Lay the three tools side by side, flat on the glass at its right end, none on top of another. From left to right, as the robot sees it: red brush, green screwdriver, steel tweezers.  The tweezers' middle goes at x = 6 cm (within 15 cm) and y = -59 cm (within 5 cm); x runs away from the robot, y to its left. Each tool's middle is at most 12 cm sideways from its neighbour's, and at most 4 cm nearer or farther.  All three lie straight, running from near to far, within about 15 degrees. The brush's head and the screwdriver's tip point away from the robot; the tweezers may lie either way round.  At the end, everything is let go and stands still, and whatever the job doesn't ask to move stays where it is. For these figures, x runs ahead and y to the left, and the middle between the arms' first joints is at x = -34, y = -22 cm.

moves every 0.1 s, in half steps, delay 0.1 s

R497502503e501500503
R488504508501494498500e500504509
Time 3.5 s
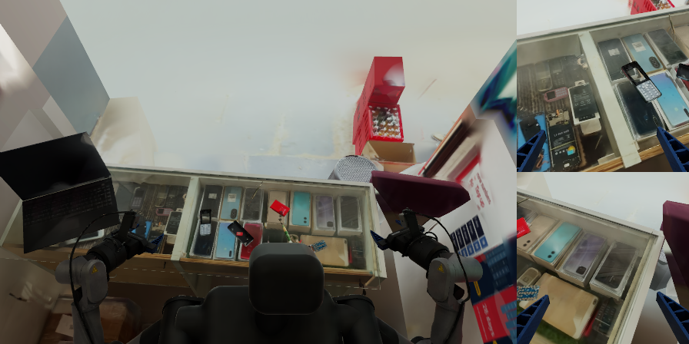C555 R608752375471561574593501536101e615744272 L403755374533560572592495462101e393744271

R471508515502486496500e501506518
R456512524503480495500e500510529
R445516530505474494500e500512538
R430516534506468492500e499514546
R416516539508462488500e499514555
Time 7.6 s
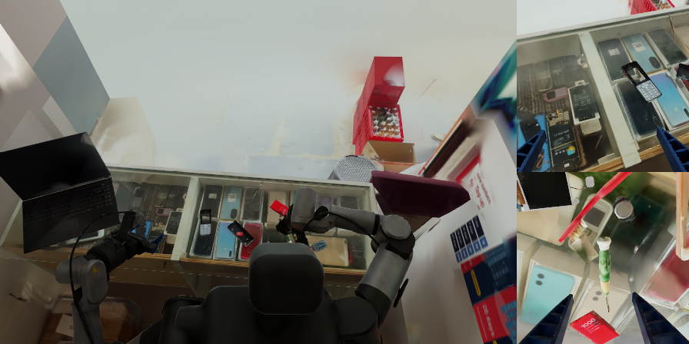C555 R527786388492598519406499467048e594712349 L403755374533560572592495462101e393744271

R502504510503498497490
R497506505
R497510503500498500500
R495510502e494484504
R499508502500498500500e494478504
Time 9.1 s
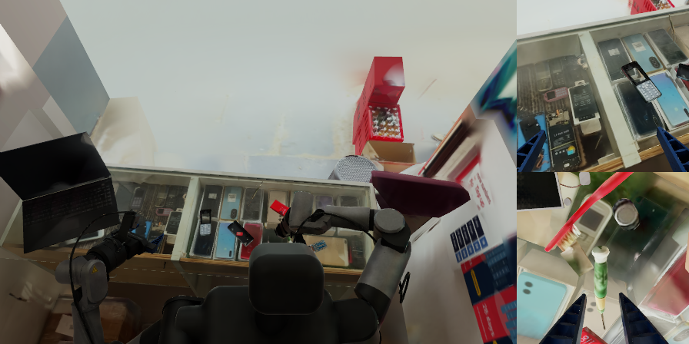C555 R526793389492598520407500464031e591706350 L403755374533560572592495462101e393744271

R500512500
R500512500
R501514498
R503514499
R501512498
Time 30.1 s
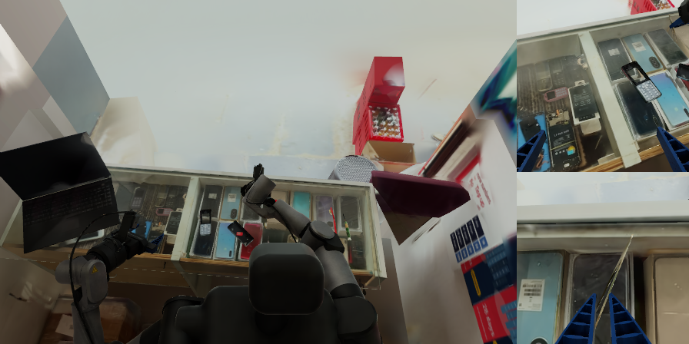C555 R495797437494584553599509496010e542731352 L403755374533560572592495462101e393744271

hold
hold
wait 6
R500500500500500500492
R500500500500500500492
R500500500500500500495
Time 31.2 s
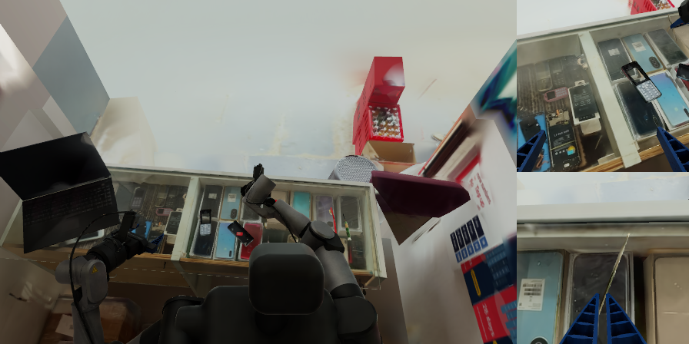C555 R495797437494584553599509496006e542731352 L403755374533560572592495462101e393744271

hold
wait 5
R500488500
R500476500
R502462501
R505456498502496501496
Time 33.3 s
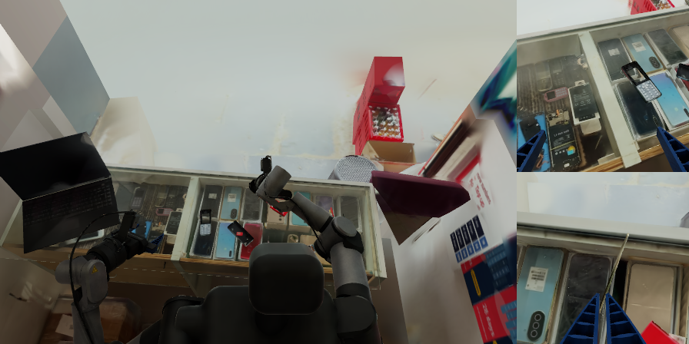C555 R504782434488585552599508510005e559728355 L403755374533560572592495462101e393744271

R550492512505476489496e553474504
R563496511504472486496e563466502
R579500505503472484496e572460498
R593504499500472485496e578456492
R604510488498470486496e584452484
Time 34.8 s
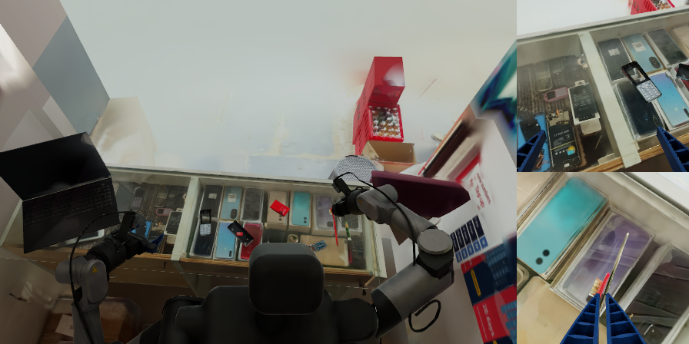C555 R580788410474589538585503553005e615697328 L403755374533560572592495462101e393744271

R588496448505518509496e533478427
R573496456505518509496e525482437
R556496464505514509496e520488447
R540496474504512506496e513492462
R525498483503508503496e506494477
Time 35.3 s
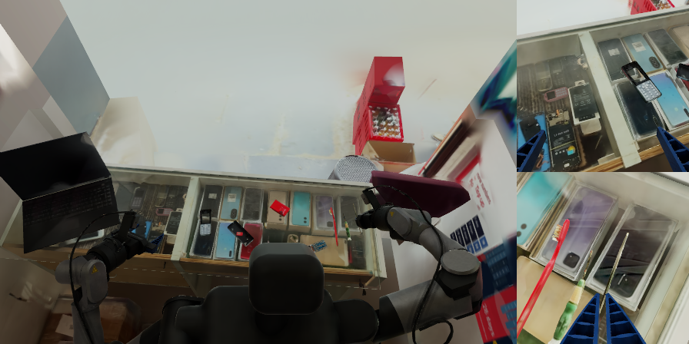C555 R599787399472585545591509540005e622692312 L403755374533560572592495462101e393744271

R510500493e502496490
R501496503
R499496502
hold
hold
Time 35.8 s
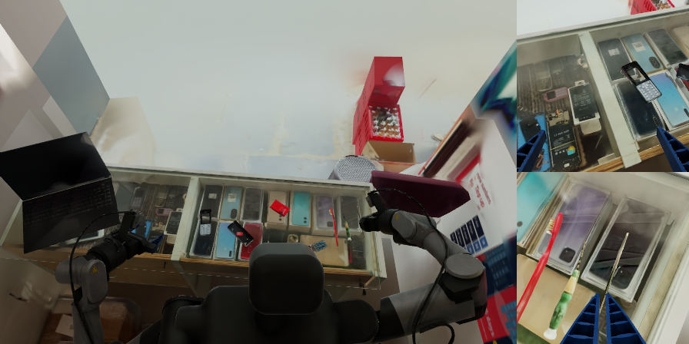C555 R601787397472584546592509538005e623692310 L403755374533560572592495462101e393744271

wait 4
R499530502
R498560504
R500564496
R503538495
R501518498
R499506502500500500520
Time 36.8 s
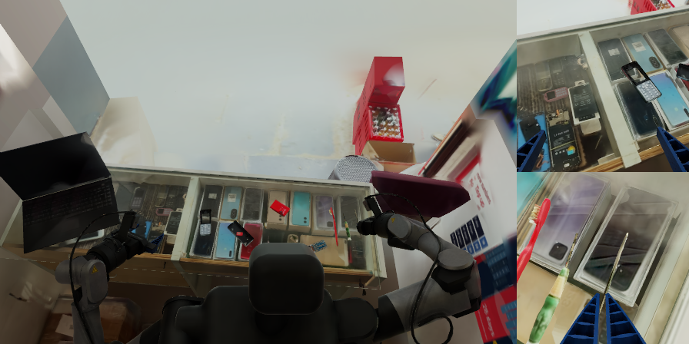C555 R601796397472584546592509539005e622695314 L403755374533560572592495462101e393744271

R498502499500500500520e505510494
R498500499500500500514e505510494
R500504496
R502504496
R500500500
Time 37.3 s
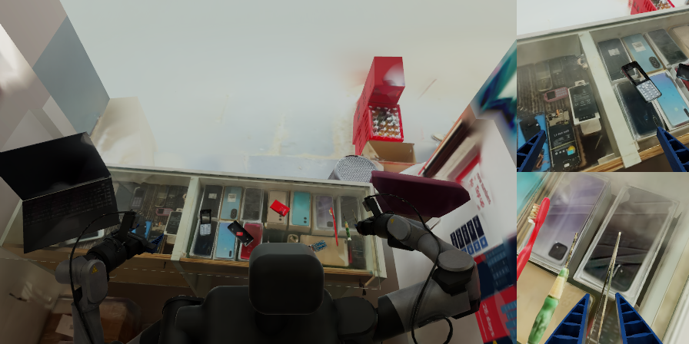C555 R601797397472584546592509539024e623696313 L403755374533560572592495462101e393744271

hold
R501468498
R501432498
R502418496503500499510
R499428488503500499510
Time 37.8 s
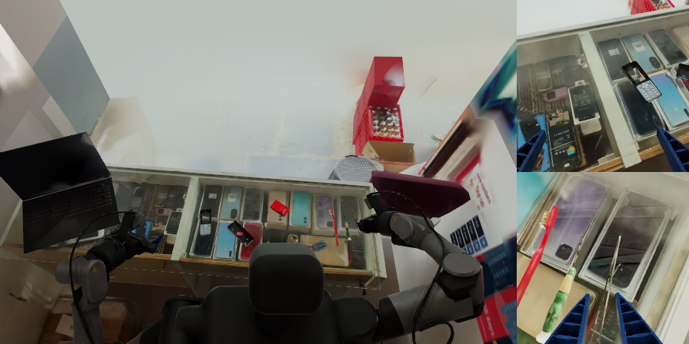C555 R601789396473585545592509538026e623693310 L403755374533560572592495462101e393744271

R498434481502500501506
R498434481
R502460490
R502484501
hold
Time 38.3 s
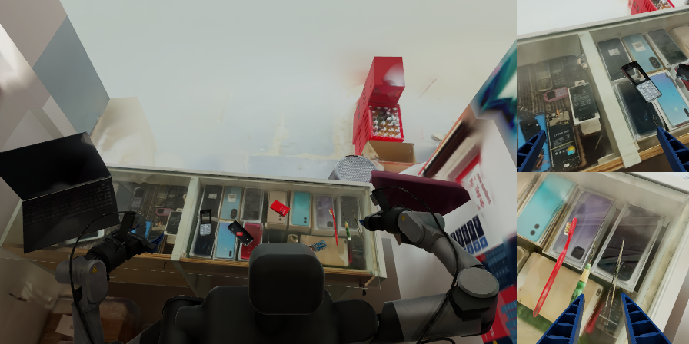C555 R601776392472584546592509538034e624689301 L403755374533560572592495462101e393744271

hold
hold
hold
hold
hold
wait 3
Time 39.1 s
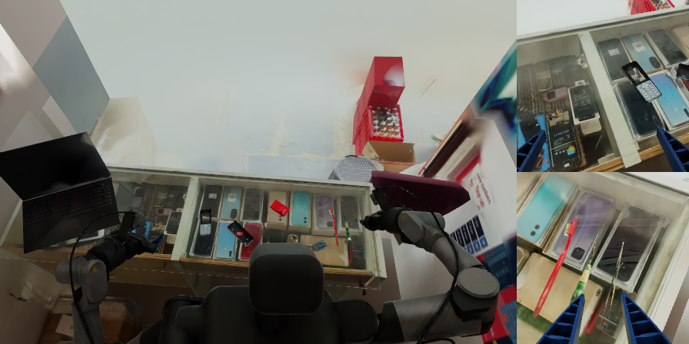C555 R601775393472584546592509538034e624689301 L403755374533560572592495462101e393744271

hold
hold
hold
hold
hold
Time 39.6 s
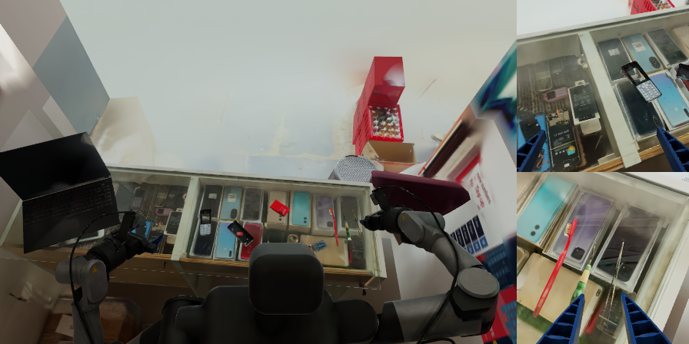C555 R601775393472584546592509538034e624689301 L403755374533560572592495462101e393744271

done
